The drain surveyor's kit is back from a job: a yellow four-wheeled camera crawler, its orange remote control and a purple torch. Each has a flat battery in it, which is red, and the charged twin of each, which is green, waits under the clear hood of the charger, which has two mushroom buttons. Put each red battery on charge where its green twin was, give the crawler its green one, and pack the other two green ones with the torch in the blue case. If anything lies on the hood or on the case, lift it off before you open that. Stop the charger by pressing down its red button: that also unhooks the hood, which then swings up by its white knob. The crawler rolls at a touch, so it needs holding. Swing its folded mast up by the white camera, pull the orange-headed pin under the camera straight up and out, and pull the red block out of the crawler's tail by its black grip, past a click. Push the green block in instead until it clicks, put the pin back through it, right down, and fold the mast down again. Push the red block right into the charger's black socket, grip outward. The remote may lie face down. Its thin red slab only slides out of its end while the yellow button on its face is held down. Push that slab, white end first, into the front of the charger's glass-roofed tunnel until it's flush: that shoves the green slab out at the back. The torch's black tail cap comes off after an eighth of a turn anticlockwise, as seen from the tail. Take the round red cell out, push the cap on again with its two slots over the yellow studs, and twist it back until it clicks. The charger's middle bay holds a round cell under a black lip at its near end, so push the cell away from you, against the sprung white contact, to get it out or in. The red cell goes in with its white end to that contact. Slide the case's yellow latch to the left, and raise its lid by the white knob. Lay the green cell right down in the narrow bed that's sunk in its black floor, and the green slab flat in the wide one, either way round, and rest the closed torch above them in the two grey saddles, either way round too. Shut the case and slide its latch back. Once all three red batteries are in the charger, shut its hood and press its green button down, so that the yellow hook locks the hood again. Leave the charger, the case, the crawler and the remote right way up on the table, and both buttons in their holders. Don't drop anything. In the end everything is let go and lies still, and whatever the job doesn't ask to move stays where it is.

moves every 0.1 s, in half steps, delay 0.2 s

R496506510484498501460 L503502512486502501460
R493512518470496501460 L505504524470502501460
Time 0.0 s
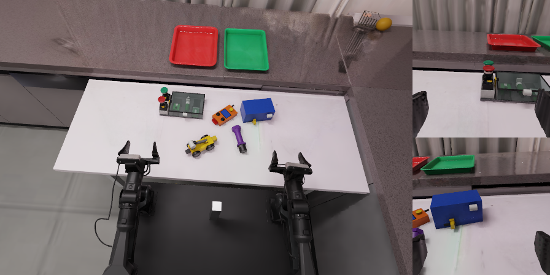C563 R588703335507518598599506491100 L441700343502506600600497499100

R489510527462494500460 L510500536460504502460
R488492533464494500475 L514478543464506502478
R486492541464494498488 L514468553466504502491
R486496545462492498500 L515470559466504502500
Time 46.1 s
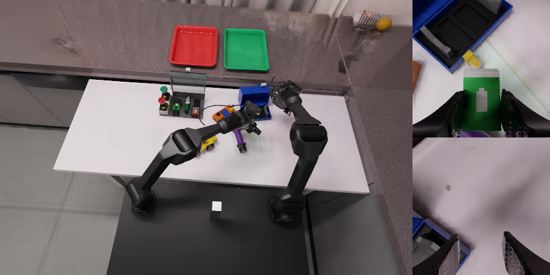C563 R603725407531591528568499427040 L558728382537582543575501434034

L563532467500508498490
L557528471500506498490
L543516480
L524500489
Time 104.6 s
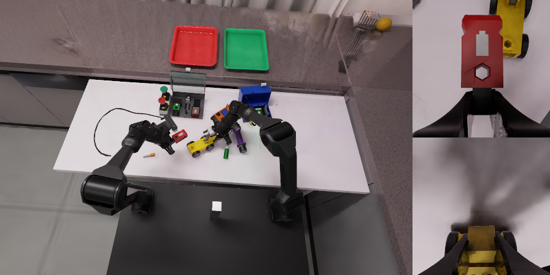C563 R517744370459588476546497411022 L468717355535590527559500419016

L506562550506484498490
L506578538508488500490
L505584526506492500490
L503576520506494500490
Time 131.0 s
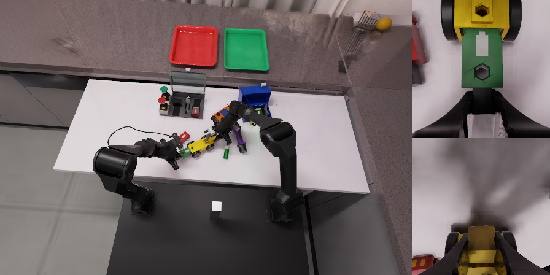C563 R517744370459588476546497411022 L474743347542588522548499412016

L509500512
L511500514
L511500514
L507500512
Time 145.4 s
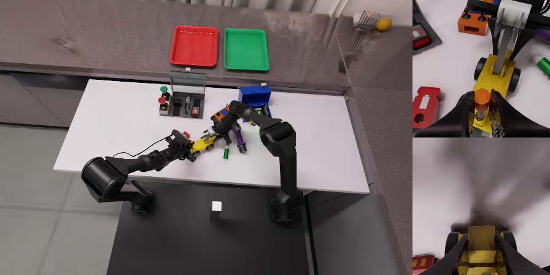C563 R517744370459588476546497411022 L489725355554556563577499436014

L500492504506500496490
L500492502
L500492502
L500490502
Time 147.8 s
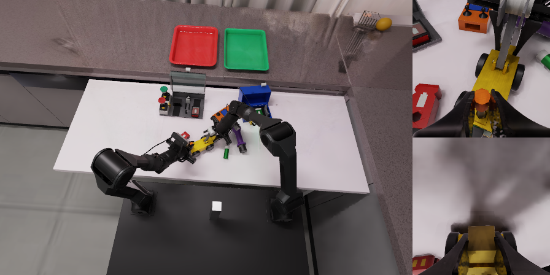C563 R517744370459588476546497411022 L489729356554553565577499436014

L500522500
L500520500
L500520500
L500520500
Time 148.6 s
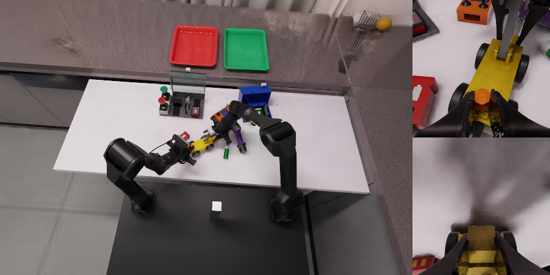C563 R517744370459588476546497411022 L489734356554554565577499436014

L500504498
hold
hold
hold
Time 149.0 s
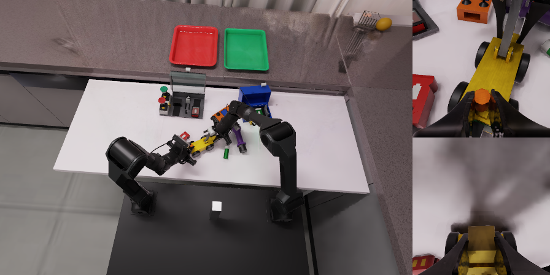C563 R517744370459588476546497411022 L489735356554554565577499437014

hold
L500502500500500500538
L500500500500500500538
L500500500500500500529
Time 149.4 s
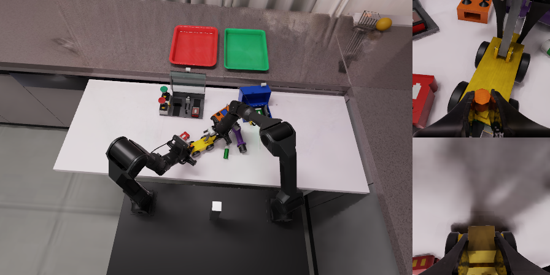C563 R517744370459588476546497411022 L489735356554554565577499437019

L500502498500500500509
hold
hold
hold
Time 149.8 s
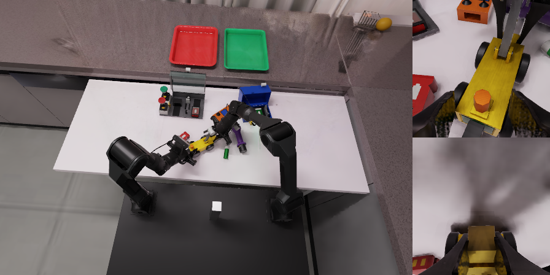C563 R517744370459588476546498411022 L489735356554553565577499437051

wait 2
L489476488
L481452477502502502500
L493418486502506510500
L510400500503510520500
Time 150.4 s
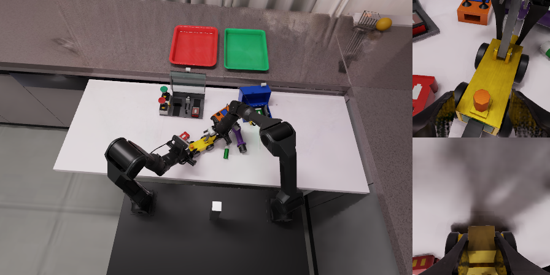C563 R517744370459588476546498411022 L489734355554553565577499437051

L523388515497512526500
L525382521489512527500
L521404521481512523500
L520434509483516515500
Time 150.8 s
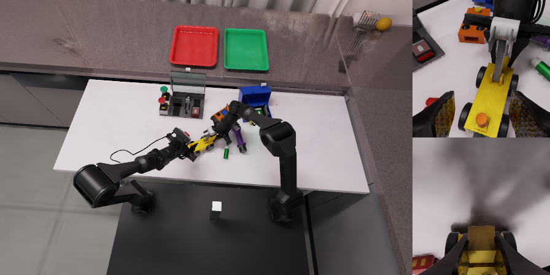C563 R517744370459588476546498411022 L491716356552556564574507433051

L530434505476526511500
L545456514474530511500
L553480522471534515500
L555522523473532519500
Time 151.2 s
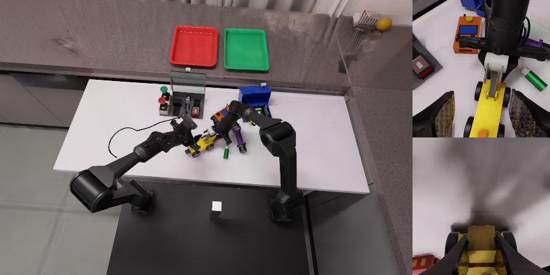C563 R517744370459588476546498411022 L496703359553566553566507425051

L553544520477530519500
L547548516481524517500
L532530505484518511500
L520510493488512503500
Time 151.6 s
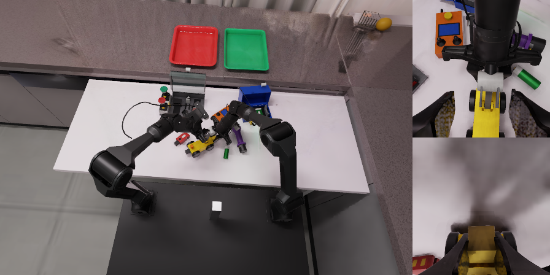C563 R517744370459588476546498411022 L504707366552577537553504415051

L509496486492508500500
L505490484494504498500
L503488484494502498500
L503488484492502498500
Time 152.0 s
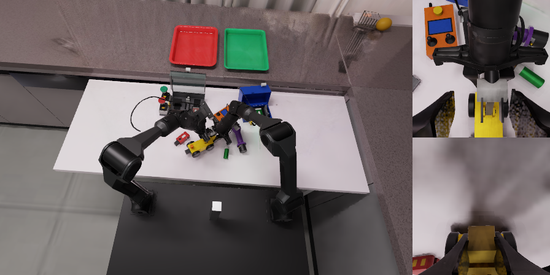C563 R517744370459588476546498411022 L507711368551580532549504413051

L503488484494504498500
L506504490494502498500
L508518496
L510524500
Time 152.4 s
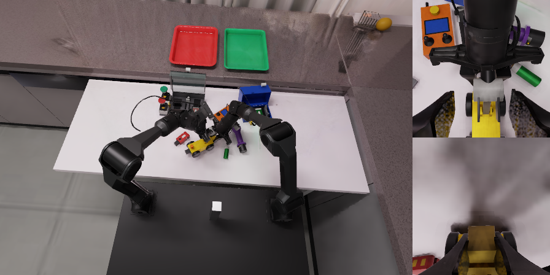C563 R517744370459588476546497411022 L507711367552580530548502412051

L510530502
L510530504
L510526504
L508522504
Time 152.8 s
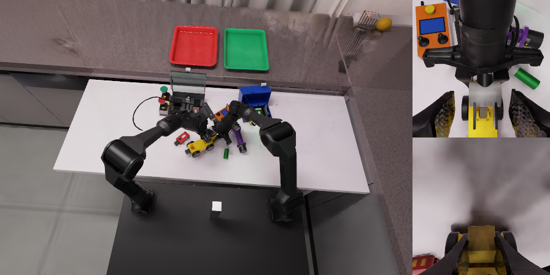C563 R517744370459588476546497411022 L509713367552580529548501412051

L508520502
L508520504
L508518504
L504514502
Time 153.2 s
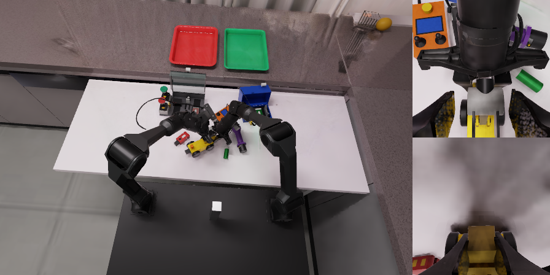C563 R517744370459588476546497411022 L511716368552580529548500412051

L502508500
hold
hold
L498504498
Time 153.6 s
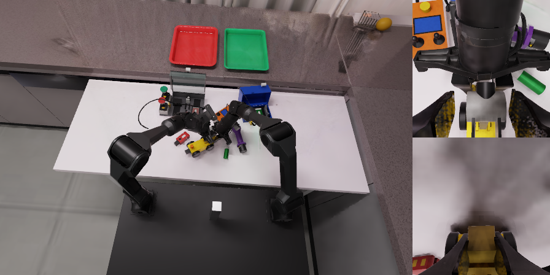C563 R517744370459588476546497411022 L512718368552580529548500412051

L498504498
L498504498
hold
hold
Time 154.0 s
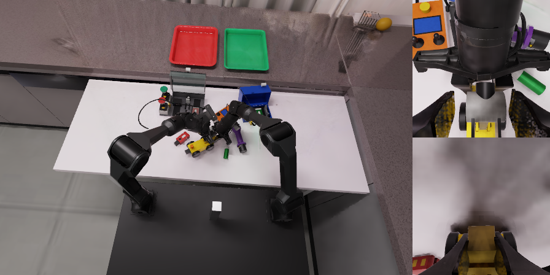C563 R517744370459588476546497411022 L512718368552580529548500412051

hold
hold
L502498498500500500476
L502496496502500500476
L502498496500500500488
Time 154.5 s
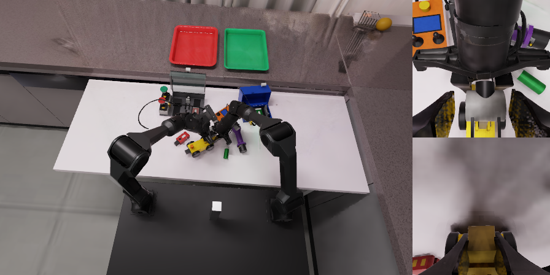C563 R517744370459588476546497411022 L512718368552580529548500412045

hold
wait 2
L482494493500500502506
L463492484
L451494476498500504500
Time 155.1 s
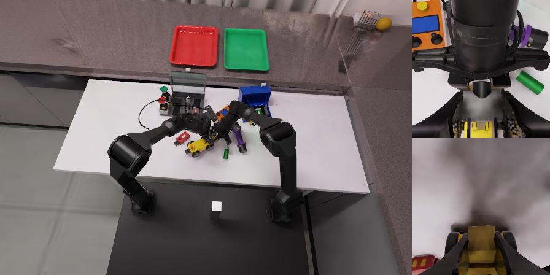C563 R517744370459588476546497411022 L512718368553580528547500412032

L445500471496500506500
L445508473496500506500
L445514473496502508500
L447522474496502508500
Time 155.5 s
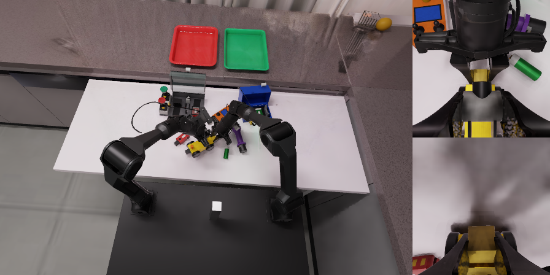C563 R517744370459588476546498411022 L505717364551581529548501412032

L449528474496502506500
L455534478496502506500
L463534482496502506500
L473526489
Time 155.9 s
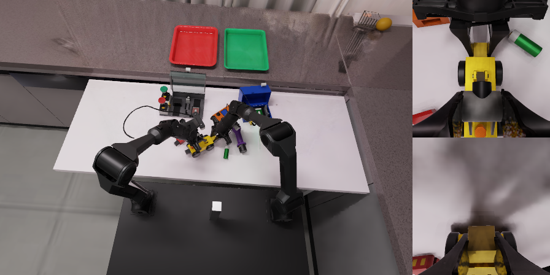C563 R517744370459588476546498411022 L497721359548583527548501412032

L482522493
L486520495
L488520495498500502500
L490518494
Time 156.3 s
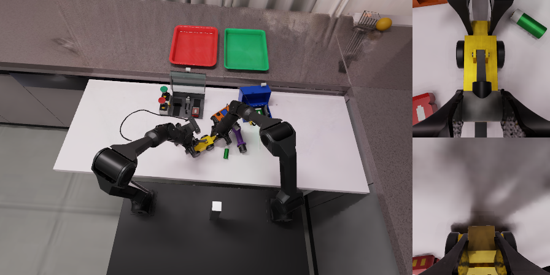C563 R517744370459588476546498411022 L493725357547584526548501412032

L490518494
L490520496
L492520496
L492520496
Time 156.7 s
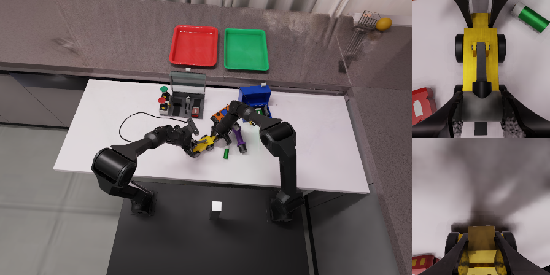C563 R517744370459588476546498411022 L491727356546585526548501412032

L494516498
L496514498
L496512498
L496510498
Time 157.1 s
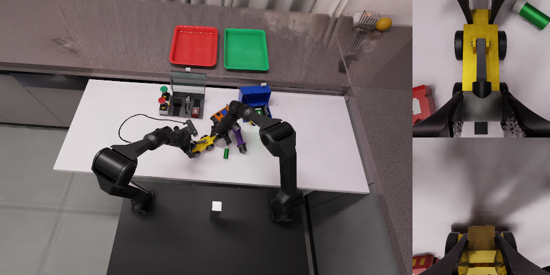C563 R517744370459588476547498412022 L491729356547584527548501412032

L496510500
L496510500
L498508500
L498504500
